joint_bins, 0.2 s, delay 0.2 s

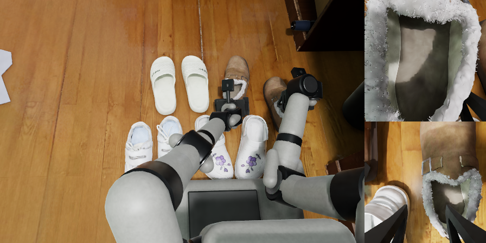R joints 1 -15 18 -99 -84 71 -83, 467 -270 119, 25 16 -95, -1 -99 -17, 45. L joints -20 -19 -35 -23 41 2 4, 516 -107 42, 61 -39 -69, -15 -91 38, 79. Camera 50 128 988, 38 -2 -92, -3 -100 1

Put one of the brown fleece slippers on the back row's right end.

128 128 128 128 128 128 128 130 129 128 130 127 126 128 128 255
